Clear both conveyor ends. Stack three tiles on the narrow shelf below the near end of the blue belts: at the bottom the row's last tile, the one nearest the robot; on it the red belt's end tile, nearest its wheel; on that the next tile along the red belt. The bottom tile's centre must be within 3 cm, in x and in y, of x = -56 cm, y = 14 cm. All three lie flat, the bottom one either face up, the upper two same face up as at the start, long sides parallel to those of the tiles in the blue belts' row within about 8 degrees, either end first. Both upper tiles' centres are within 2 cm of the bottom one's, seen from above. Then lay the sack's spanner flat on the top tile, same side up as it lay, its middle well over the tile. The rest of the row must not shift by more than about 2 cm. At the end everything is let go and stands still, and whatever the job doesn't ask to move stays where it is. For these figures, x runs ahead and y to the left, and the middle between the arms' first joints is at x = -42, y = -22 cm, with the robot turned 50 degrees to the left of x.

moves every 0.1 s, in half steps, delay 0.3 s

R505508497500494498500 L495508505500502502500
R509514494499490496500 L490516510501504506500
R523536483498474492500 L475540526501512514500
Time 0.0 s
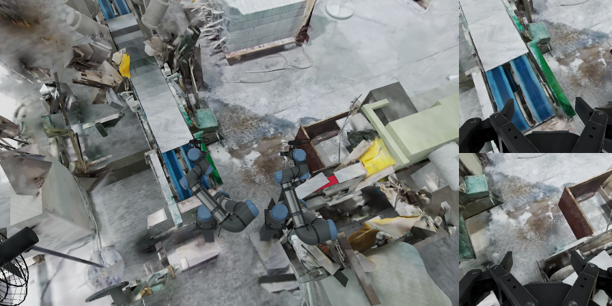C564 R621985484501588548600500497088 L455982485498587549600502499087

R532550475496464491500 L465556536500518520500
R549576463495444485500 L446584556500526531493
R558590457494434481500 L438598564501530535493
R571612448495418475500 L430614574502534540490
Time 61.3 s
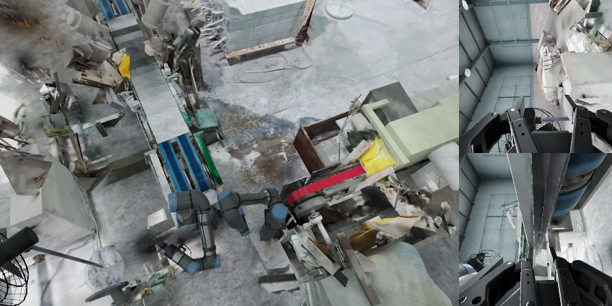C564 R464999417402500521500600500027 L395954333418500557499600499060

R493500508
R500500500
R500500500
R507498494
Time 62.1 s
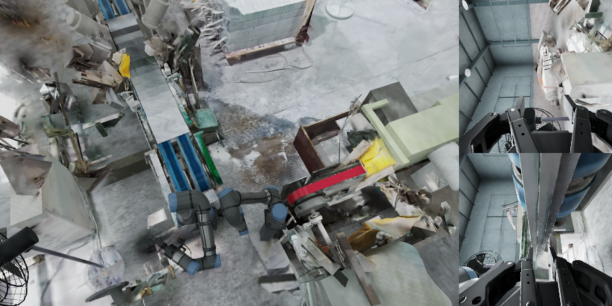C564 R462999418402500522500600500027 L395954333418500557499600499060

R513500503
R526498507
R546494513
R554492515
R553470519
R545452519
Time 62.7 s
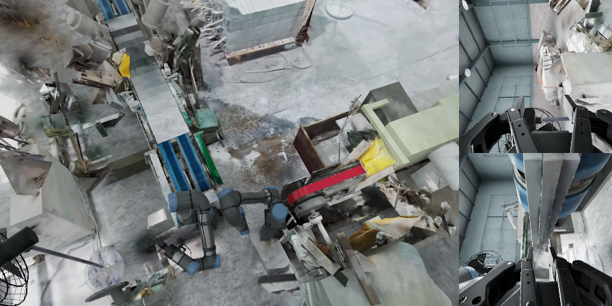C564 R465999419402500522500600500027 L395954333418500557499600499060

R525426521
R513420522
R499406525
R497400523
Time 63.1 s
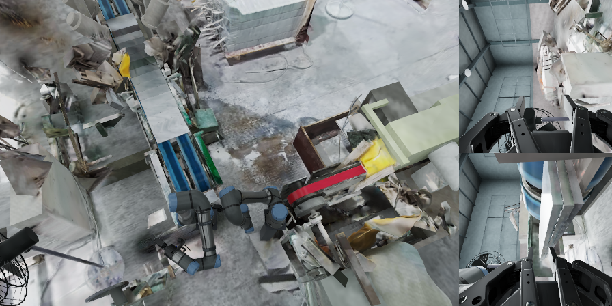C564 R474999423402500522500600500027 L395954333418500557499600499060

R500386520
R508376519
R522392534496506499500
R529412551493512497500
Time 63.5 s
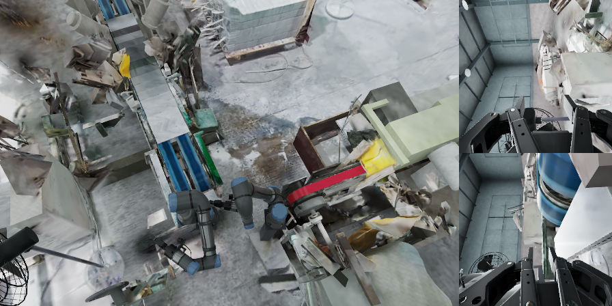C564 R474999427402500522500600500027 L395954333418500557499600499060

R543446587487526495505
R552458612484534493505
R569466643478544492509
R580462657476548491505
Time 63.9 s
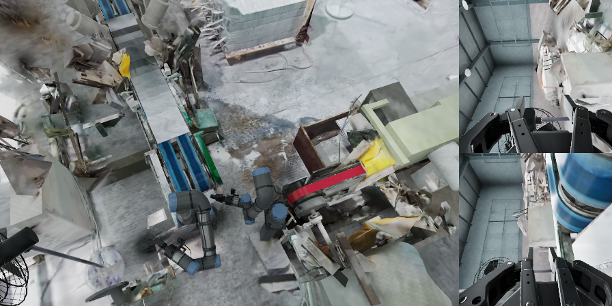C564 R478999434404502526501600497027 L395954333418500557499600499060

R598462663474554491507
R607464657474556491500
R625470645472556494500
R634474639472556496500
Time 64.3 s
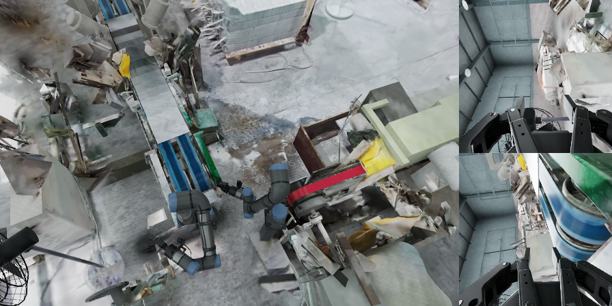C564 R491999459415512551504598483036 L395954333418500557499600499060

R649478626473556498500
R654480619473558498500
R666484600471558500500
R672488590471560500500
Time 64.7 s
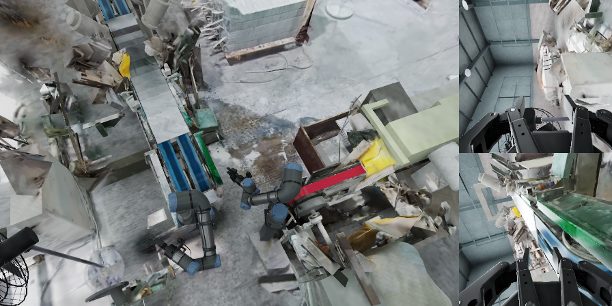C564 R514999486438527574499594465039 L395954333418500557499600499060

R682492570472560502500
R684494559472560504500
R690500538471560506500
R694502527471562508500
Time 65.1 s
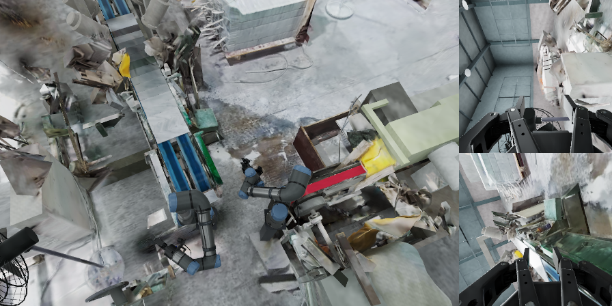C564 R544999504468542585484586452039 L395954333418500557499600499060

R695504506471564510500
R693506494473564510500
R690508472474564512500
R690510460474566514500
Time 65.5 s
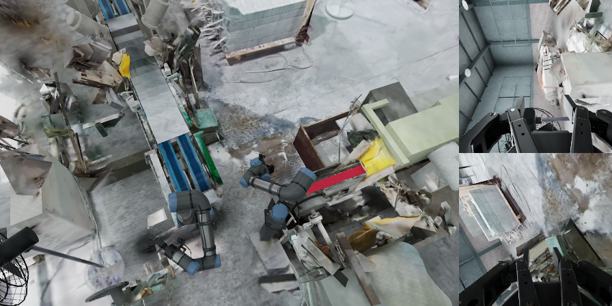C564 R584999511503559581457574448039 L395954333418500557499600499060

R685512438477568517500
R681512427477570517500
R668514407477570519500
R664514398478572521500
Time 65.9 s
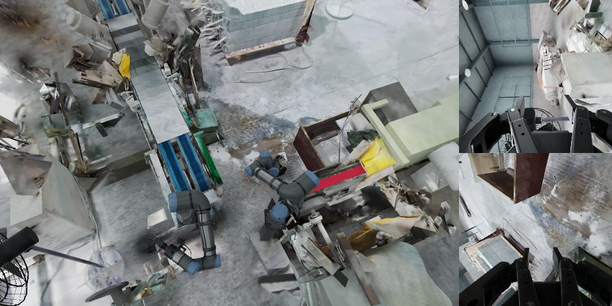C564 R614999506526570566435563458039 L395954333418500557499600499060

R653518380482574522500
R644518369482576522500
R627518355485576524500
R619516348487578525500
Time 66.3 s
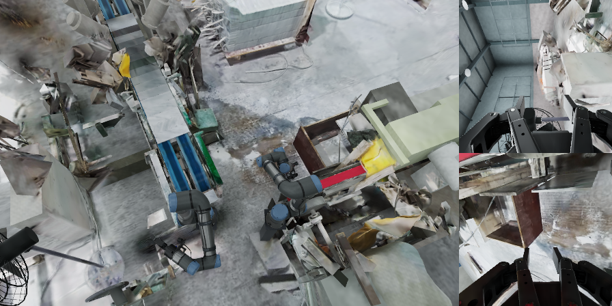C564 R645999489541582540415550485039 L395954333418500557499600499060

R603518337491580526500
R593518329493584526500
R573518321495586526500
R564516317497586525500
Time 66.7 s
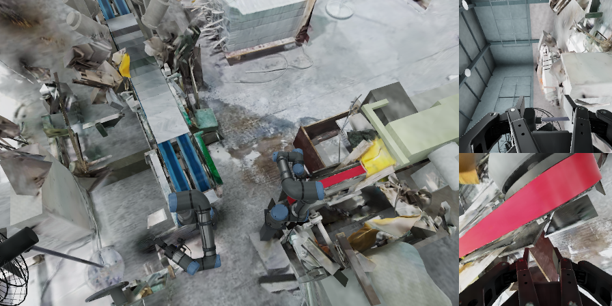C564 R672999459539592508411535530039 L395954333418500557499600499060

R546514312501586524500
R538514310503588522500
R519512310504586518500
R511510312503584516500
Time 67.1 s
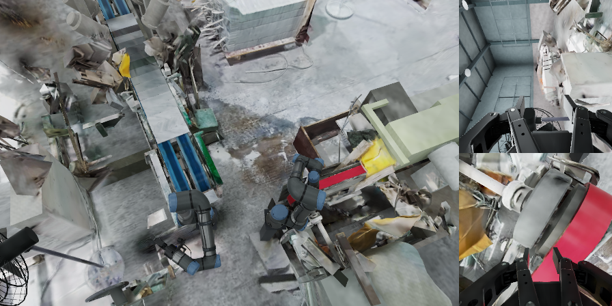C564 R683999430525596491431524568039 L395954333418500557499600499060

R498506327504574511500
R491506342504566507500
R487516380503548504500
R488526402502538502500
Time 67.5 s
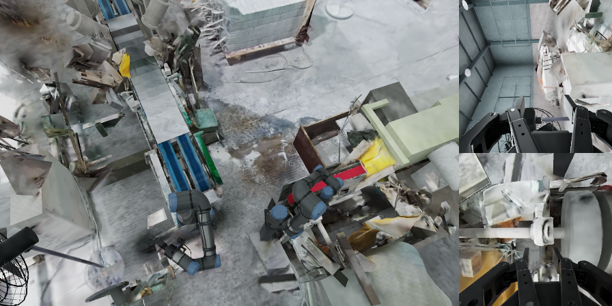C564 R687999391505599485480516597039 L395954333418500557499600499060

R492550440502524502500
R493566458500516502500
R497588484500506502500
R498594492
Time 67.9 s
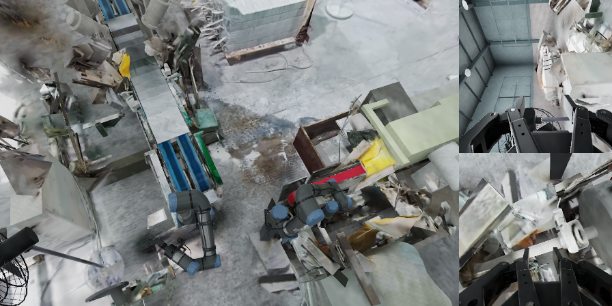C564 R685999374500599486504514599039 L395954333418500557499600499060

R498578498
R498554500
R498524500
R498512500
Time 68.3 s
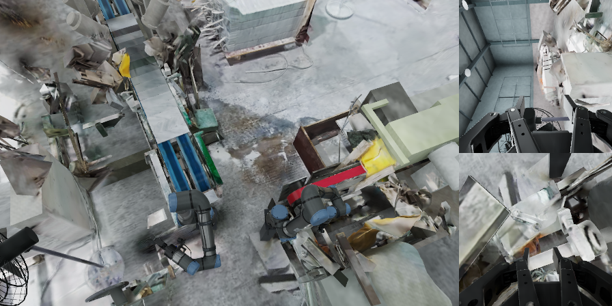C564 R685999370499599486509514599039 L395954333418500557499600499060

hold
hold
hold
hold
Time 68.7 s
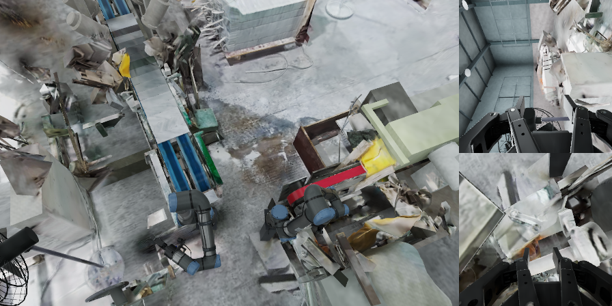C564 R684999370499599486509514599039 L395954333418500557499600499060

R498514500500502500500
R498526498502506498500
R495560497503510495500
R493586495503514495500
R489610488500520498500
R490614480496522501500
R492600471493524504500
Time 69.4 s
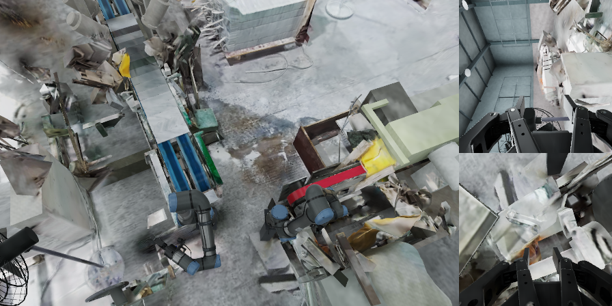C564 R684999370500599487513513598039 L395954333418500557499600499060

R495584466493524504500
R498570462491524504500
R495568458489524504500
R496560454485522507500
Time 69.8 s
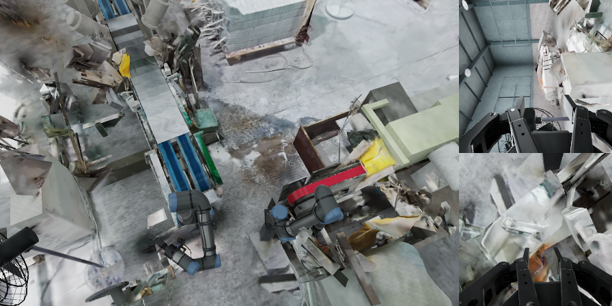C564 R682999366498599485526515595039 L395954333418500557499600499060

R498556449485522507500
R501546449484516510500
R504540450484510512500
R507532458486502513500
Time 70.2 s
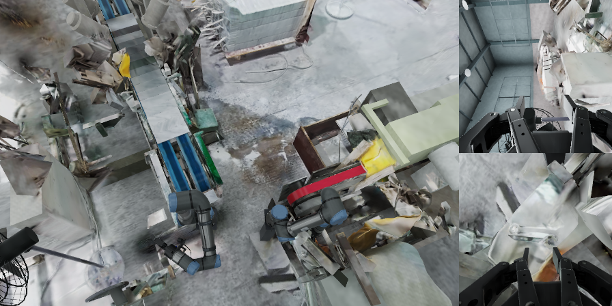C564 R681999359492597479539523589039 L395954333418500557499600499060

R509528463488498513500
R506524468488490513500
R506524468489484515500
R502526469492474518500
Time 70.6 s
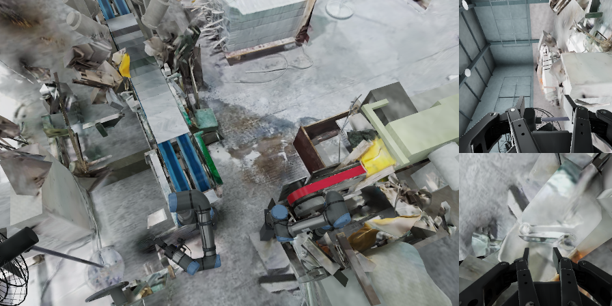C564 R682999350483594470542534584039 L395954333418500557499600499060

R500528471494468522500
R494528473499458523500
R495528477503454524500
R494528481507448523500
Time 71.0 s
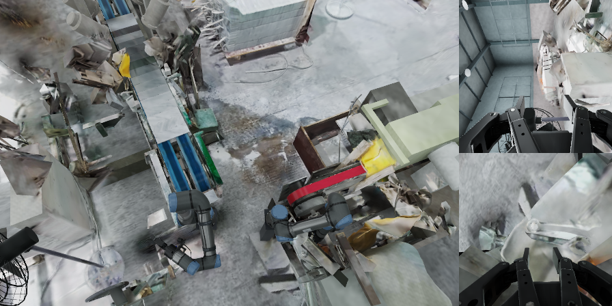C564 R683999345478590462528543586039 L395954333418500557499600499060

R495528485509448523500
R494526491513446522500
R497524496515446521500
R498524502517444521500
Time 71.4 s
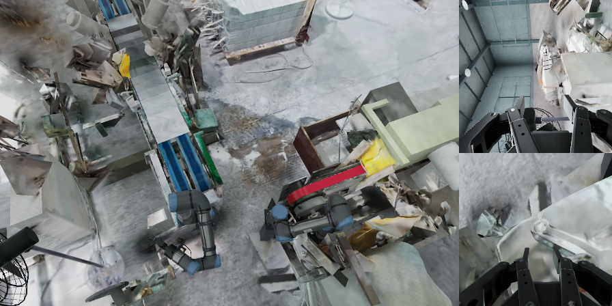C564 R682999341477588458495543590039 L395954333418500557499600499060

R501524504516446519500
R502524510518446517500
R505524513519446514500
R508524519519446514500
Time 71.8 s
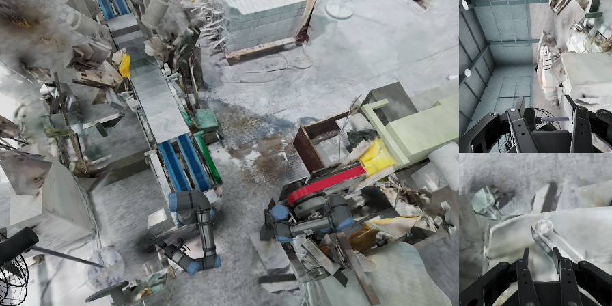C564 R681999341480589458459531586039 L395954333418500557499600499060

R512524520519446512500
R515526521519450510500
R513528524520452508500
R510522518516464507500
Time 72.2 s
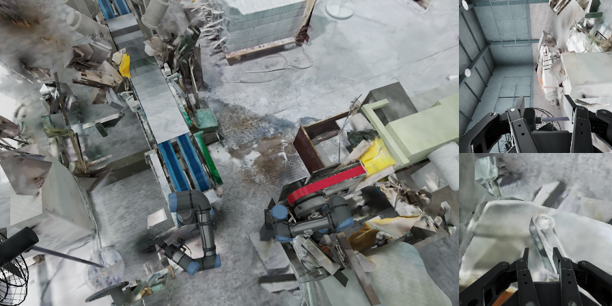C564 R682999343485592463430516569039 L395954333418500557499600499060

R507516515511474504500
R503508505505488503500
R502504502
hold
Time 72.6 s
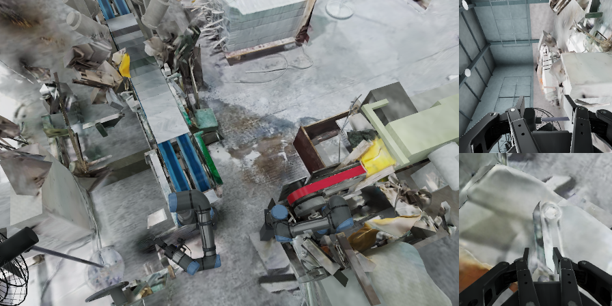C564 R685999347490595470413506549039 L395954333418500557499600499060

hold
hold
R500502500
R500504500
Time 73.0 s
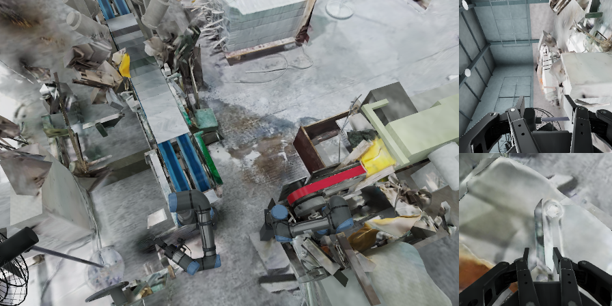C564 R685999348490595471411504545039 L395954333418500557499600499060

R500506500502498500500
R502506500
R500504500
R500504500502498502494
R500504500502498502494
R500506500502498502495
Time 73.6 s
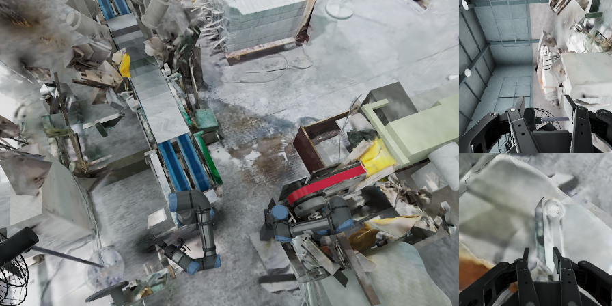C564 R685999348490595472411504545039 L395954333418500557499600499060

R500506500
R502506500502498500500
R502506500
R502506500504498499500
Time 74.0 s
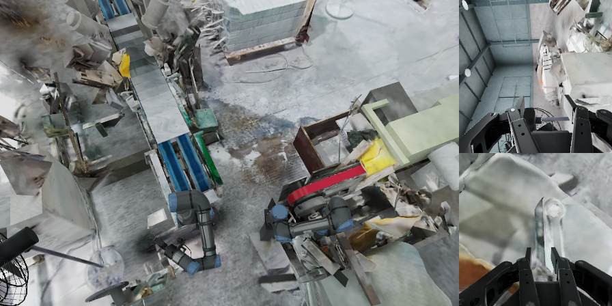C564 R685999348490596473410503544033 L395954333418500557499600499060

R500506500
R502506500504498501500
R500506500
R502504500
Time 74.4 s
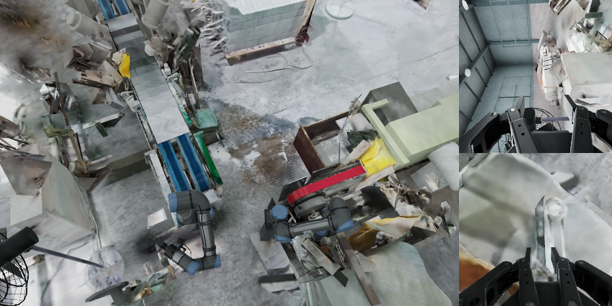C564 R685999348490596474410502543033 L395954333418500557499600499060

R500504500
R500504500
R500504500
R500506500
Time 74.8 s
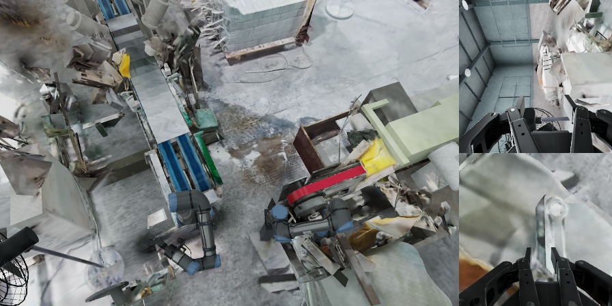C564 R685999348490596475409501542033 L395954333418500557499600499060

R500506500
R500506500
R500500500
hold
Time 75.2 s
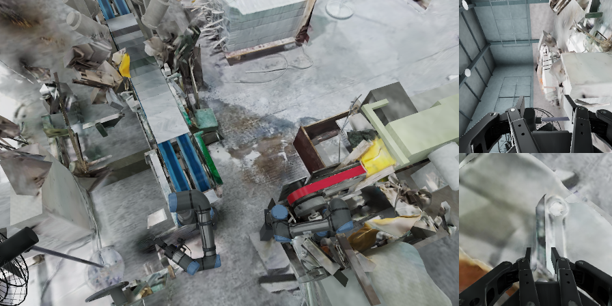C564 R685999348490596475409501542033 L395954333418500557499600499060

hold
hold
R500498500500500500468
R500498500500500500467
R502498500500500500469
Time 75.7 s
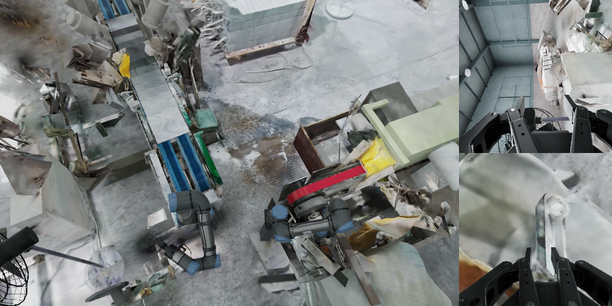C564 R685999348490596475409501542033 L395954333418500557499600499060

R502498500500500500485
R502498500500500500484
R502498500500500500485
hold
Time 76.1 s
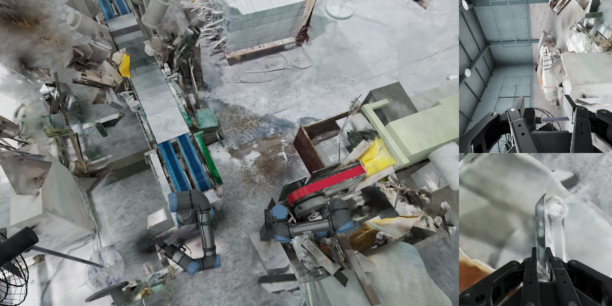C564 R685999347489596475409501542016 L395954333418500557499600499060

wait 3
R500492500498500498490
R500484500493500497490
R500474500491502496490
R500470500489504496490
R499466494489516494490
R496466491489528494490
R498466492491542488490
R502468500493548485490
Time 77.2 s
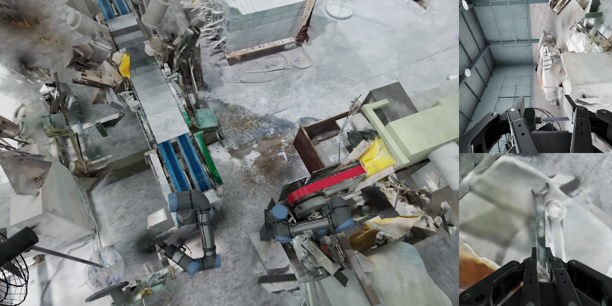C564 R685999347491595469411506545016 L395954333418500557499600499060

R505470505494552481490
R506472509496554480490
R507474515500554480490
R506476521504554481490
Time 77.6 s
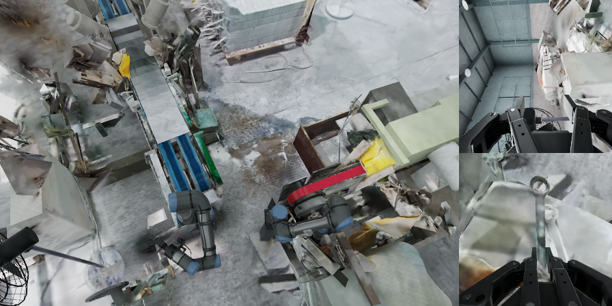C564 R685999346490594468425515565016 L395954333418500557499600499060

R505478525506554480490
R505476525506554480490
R504476528506554482490
R504476530507552484490
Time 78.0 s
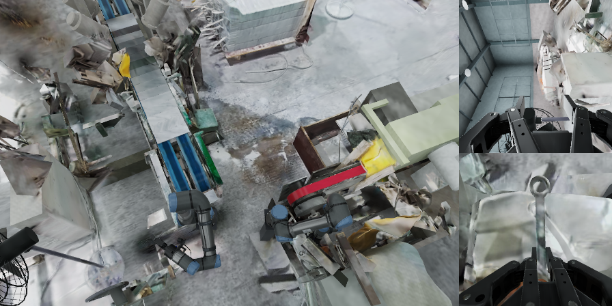C564 R687999349492595471454522586016 L395954333418500557499600499060

R498478531508548488490
R496478531508542488490
R492476530506534491490
R490476529506530491490
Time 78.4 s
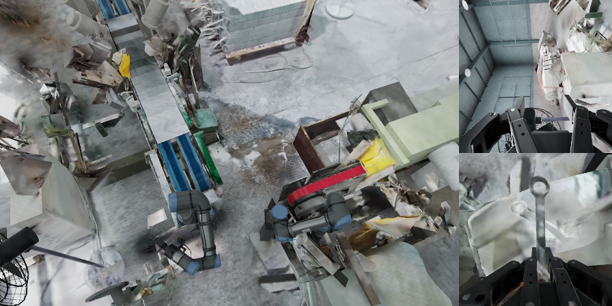C564 R688999354494597478488522597016 L395954333418500557499600499060

R485470528505524493490
R480466529505520493490
R477452525501508496490
R474442522499500496490
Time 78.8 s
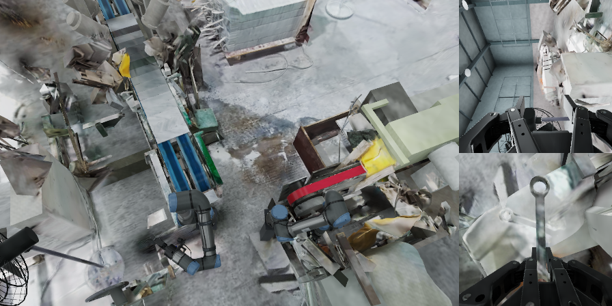C564 R686999360496599483513517598016 L395954333418500557499600499060

R482432514498494498490
R488428509498494498490
R497414507502494500490
R498402509504492499490
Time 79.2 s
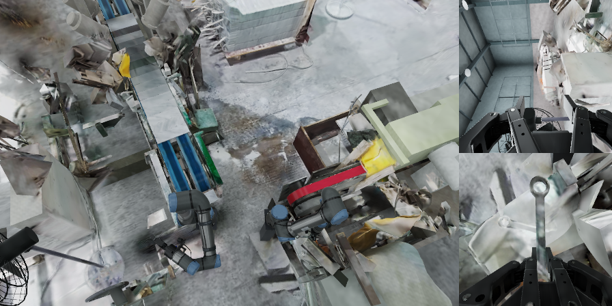C564 R682999364497599484516516597016 L395954333418500557499600499060

R502390512506494499490
R502388512506496499490
R508386517504496499490
R513386522500496502490
